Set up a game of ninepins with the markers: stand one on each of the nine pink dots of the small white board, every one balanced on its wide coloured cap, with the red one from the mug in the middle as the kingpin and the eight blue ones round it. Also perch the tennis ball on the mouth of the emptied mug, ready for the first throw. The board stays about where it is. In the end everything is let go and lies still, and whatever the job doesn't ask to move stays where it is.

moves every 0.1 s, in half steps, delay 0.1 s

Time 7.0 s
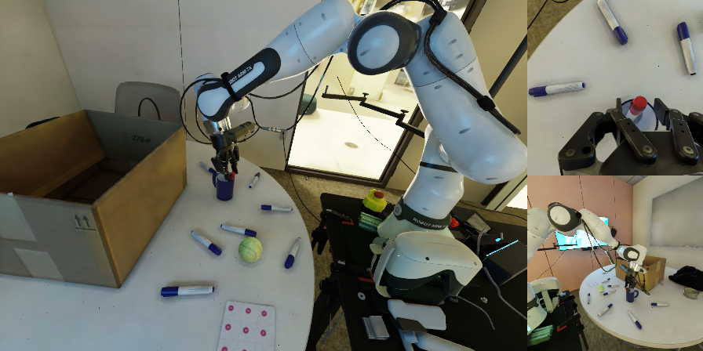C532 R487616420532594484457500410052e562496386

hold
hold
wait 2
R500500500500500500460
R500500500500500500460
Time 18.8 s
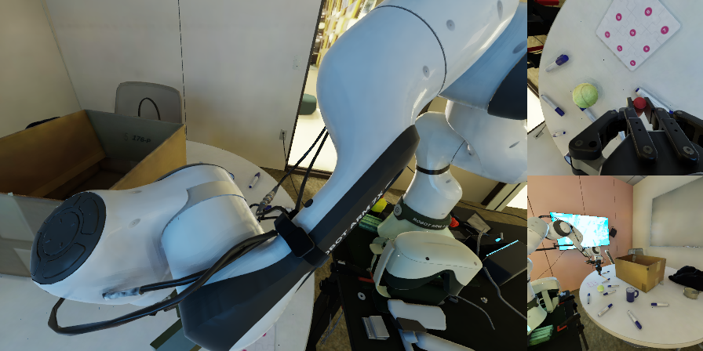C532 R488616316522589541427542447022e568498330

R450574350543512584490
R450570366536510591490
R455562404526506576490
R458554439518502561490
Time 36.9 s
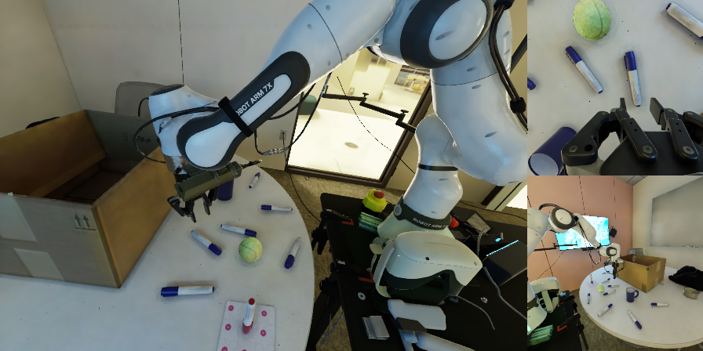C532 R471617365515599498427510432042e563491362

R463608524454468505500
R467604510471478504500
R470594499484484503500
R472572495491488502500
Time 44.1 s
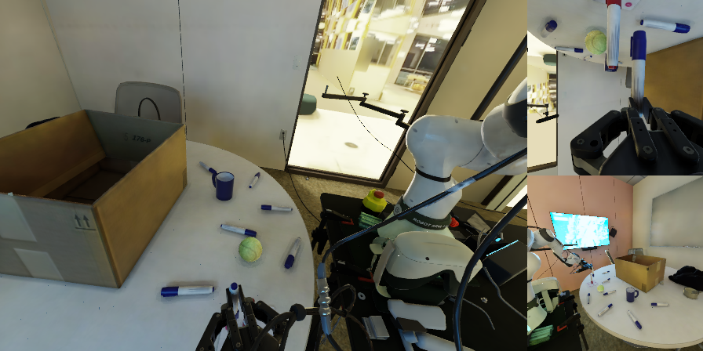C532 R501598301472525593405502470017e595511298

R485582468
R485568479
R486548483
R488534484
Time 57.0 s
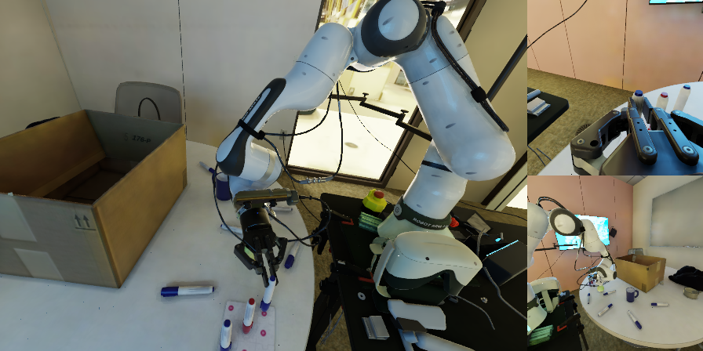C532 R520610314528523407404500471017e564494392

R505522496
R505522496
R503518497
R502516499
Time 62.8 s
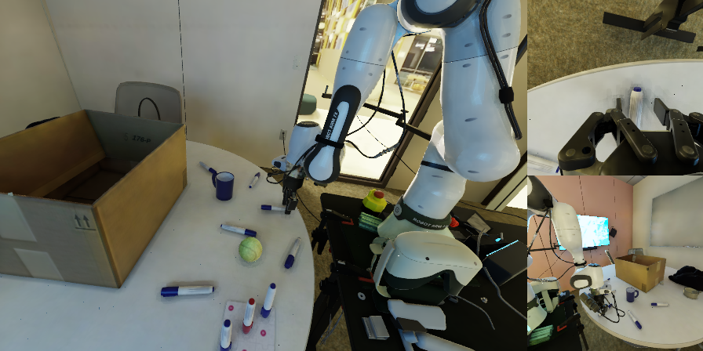C532 R542640410501600500509500400052e582475389

hold
hold
hold
hold
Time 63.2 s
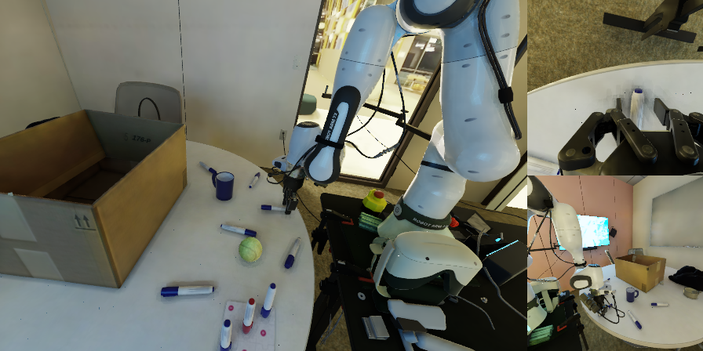C532 R543640410501600500509500400052e582475389

hold
R502500499498500501460
R502500499498500501460
R502500499498500501460
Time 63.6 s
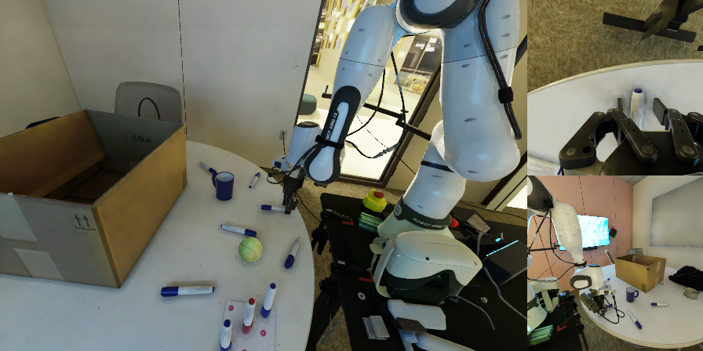C532 R542640410501600500508500400044e582475389

R502500499498500501461
R502500496500500500472
R502500496500498500482
R502494496500498500483
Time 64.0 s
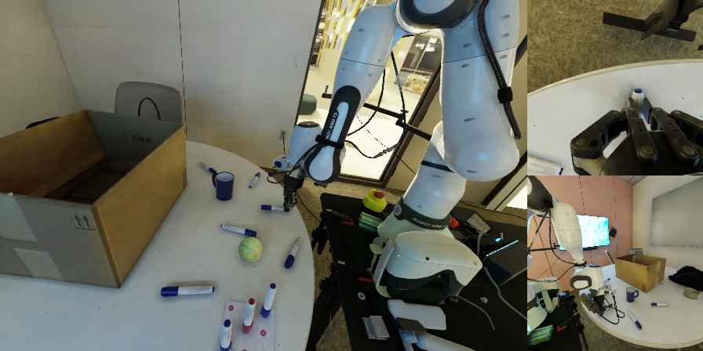C532 R543640411501600500508500400017e582475389

R502486496500498500483
R502468493500500500483
R501448489
R500424463
R502402438
R505398411503488497490
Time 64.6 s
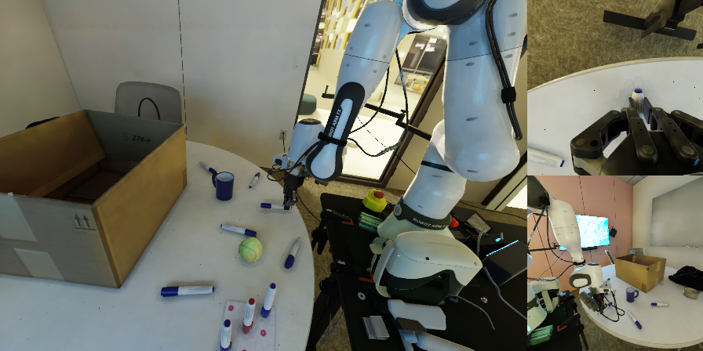C532 R542636409499600501508501400017e585472387

R506398397509476495490
R513414405515468495490
R514428419517464496490
R516440433522462495490
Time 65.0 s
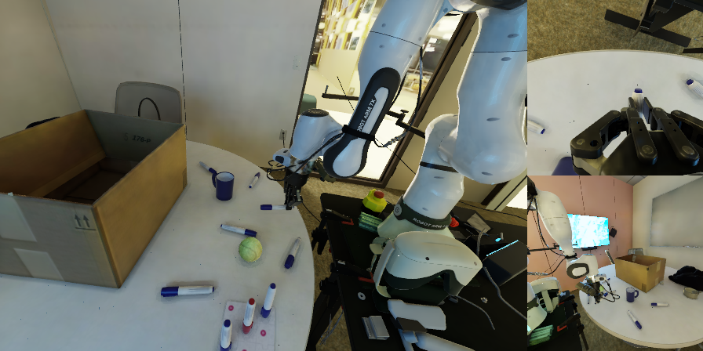C532 R540625395499600505522505403017e595465377

R514446443523460493490
R510446441532452494490
R505442435537446494490
R500436418549436492490
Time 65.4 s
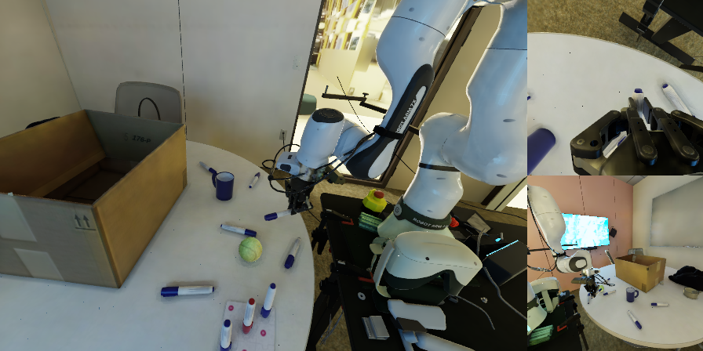C532 R541620384499599516546515413017e603461371

R496428400560426493490
R489424386570422492490
R481422379577418494490
R475424382580422495490
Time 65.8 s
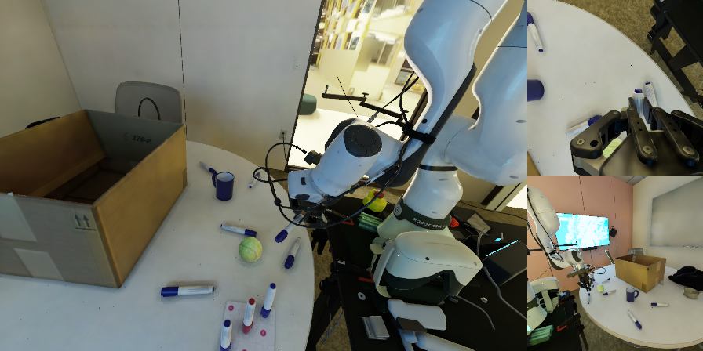C532 R543614368493591541577531444017e609459364

R472430382583426495490
R470442386583434495490
R471456387580440492490
R471470393577448489490
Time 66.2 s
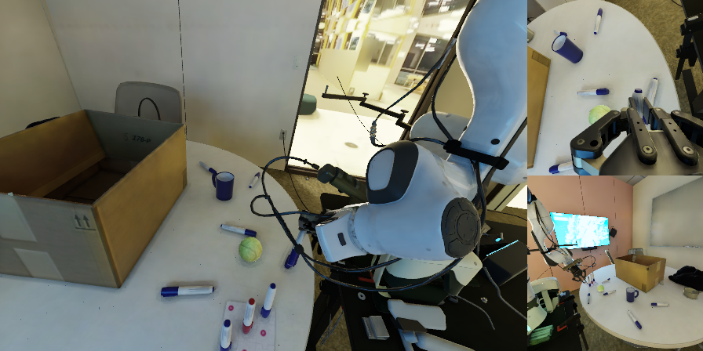C532 R542604350472569567590542493017e609461353

R472478400576454487490
R471484406575460488490
R474486409576464490490
R477488412574468491490
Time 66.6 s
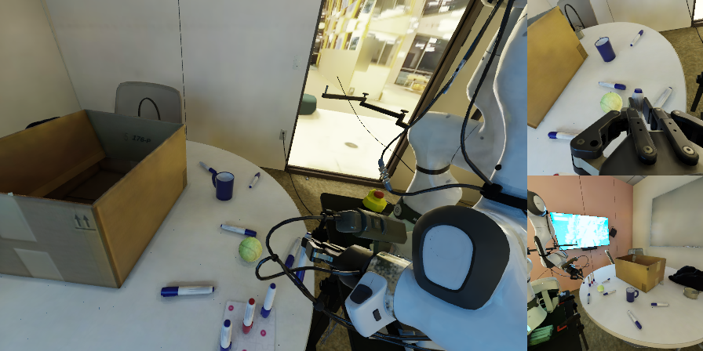C532 R540600335455545578589534531017e600468339

R480488412574470494490
R481490414573474495490
R482490412573478495490
R482498402565484499490
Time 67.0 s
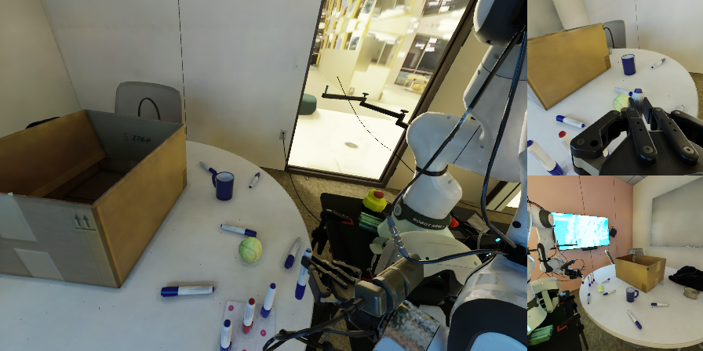C532 R537600323442520579581517555017e592480324

R479506394558488500490
R475526397541494502490
R473540407528500502490
R471542438520504504490
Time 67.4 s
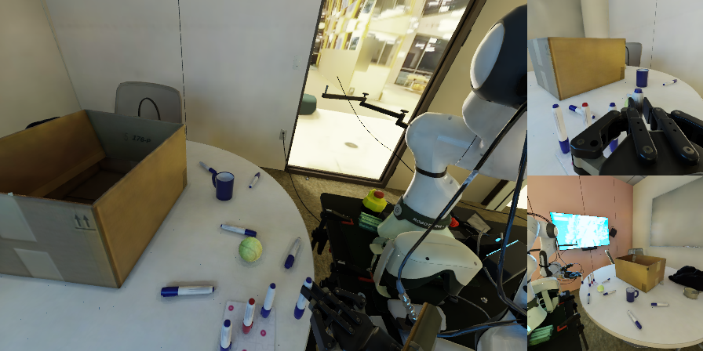C532 R535604309435504576576503565017e589494311

R469538464515506505490
R469520482514506507490
R471502491512506505490
R482486492512504505490
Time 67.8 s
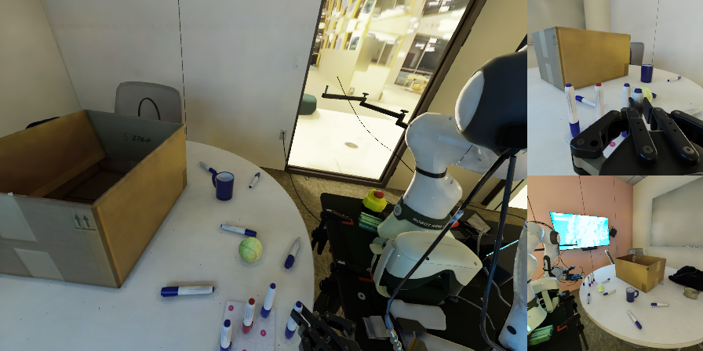C532 R531613304435502576576501565017e587505306

R489476491511504504490
R495474491511502504490
R498472491511502504490
R499472493511502504490
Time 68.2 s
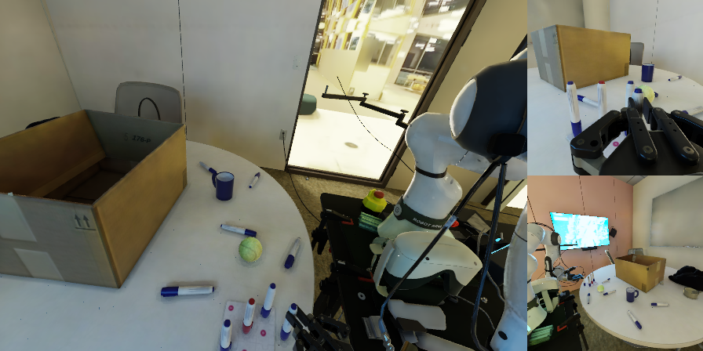C532 R530614304436502577577502564017e587507305

R499472493511502504490
R500478494510502502490
R502486496507502502490
R503494500
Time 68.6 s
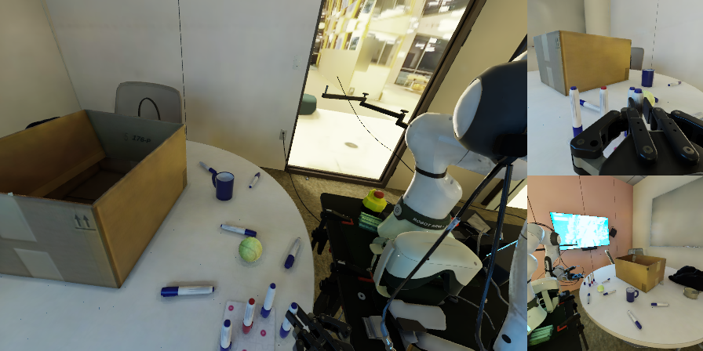C532 R529611303436498577577500564017e587507304

R504500502
R504502505
R504502505
R504500505
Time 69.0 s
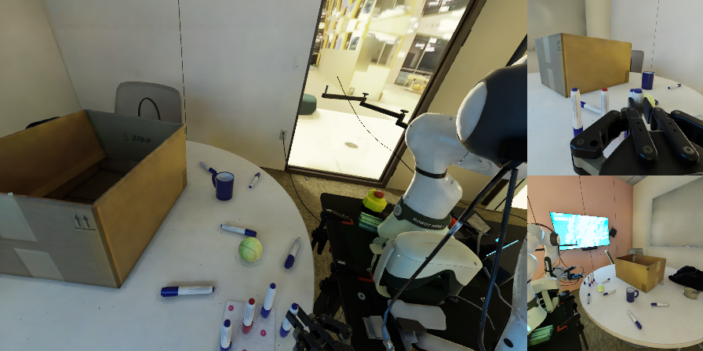C532 R529610303436496576577499564017e588508304

hold
hold
hold
hold
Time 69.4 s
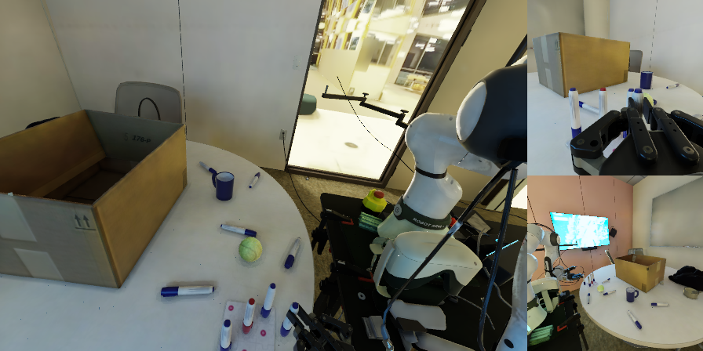C532 R530611303437496577577499563017e588508304

R493502501
R486504502
R477508504
R470512505
R463518503
R457524503
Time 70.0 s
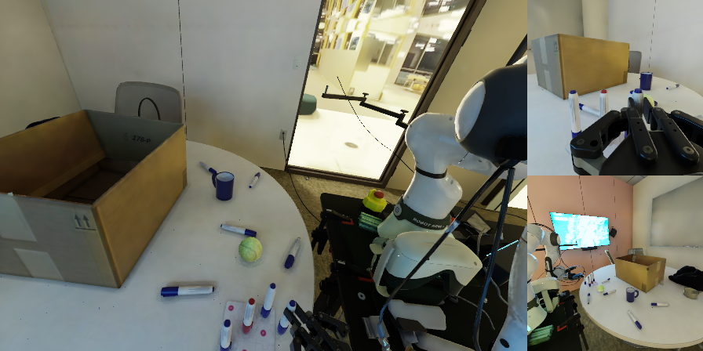C532 R528610304438496578578500562017e587508304

R456528501
R455530499497496497490
R456530498496494495490
R461530497496494495490
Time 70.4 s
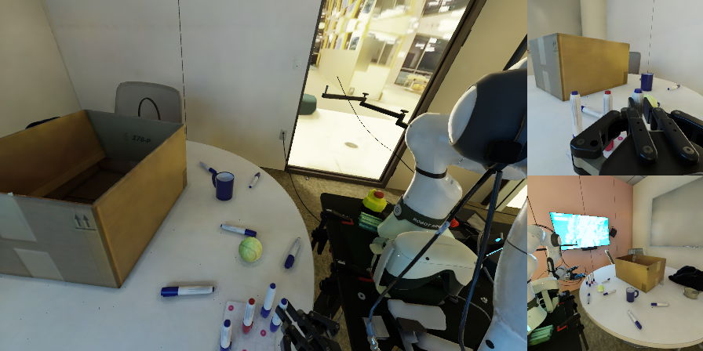C532 R524611305439495579579500562017e586510304

R468526496496494495490
R472524495497494497490
R476522494497494497490
R479520494497494497490
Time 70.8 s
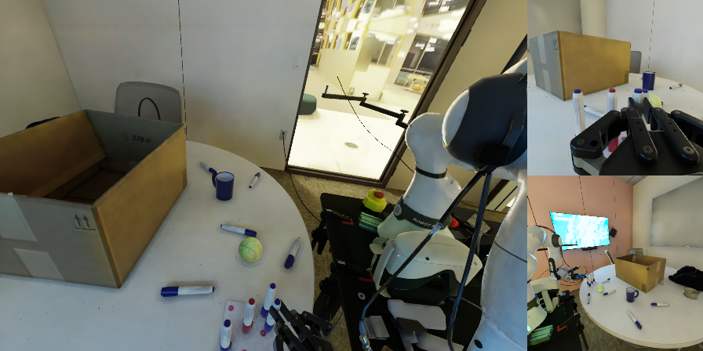C532 R521613305439495579579500561017e585511304

R482518494496494495490
R482516494496494495490
R483516496496494495490
R486514499499496496490
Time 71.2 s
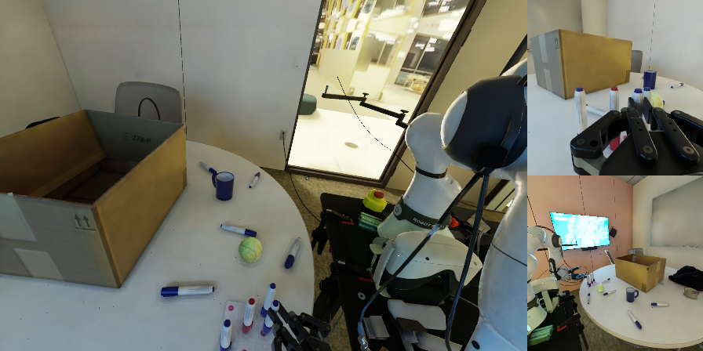C532 R520613305438496578578500562017e585512304

R492510499
R497506500
hold
hold
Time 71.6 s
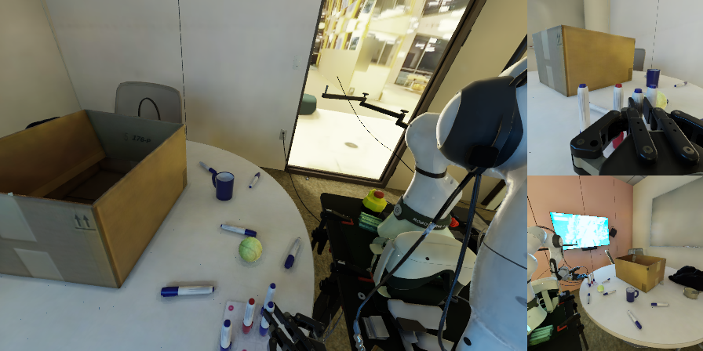C532 R519615305437497577578499563017e584512304

hold
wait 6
R502500499500500500525
R502500499500500500525
R501500502500500500525
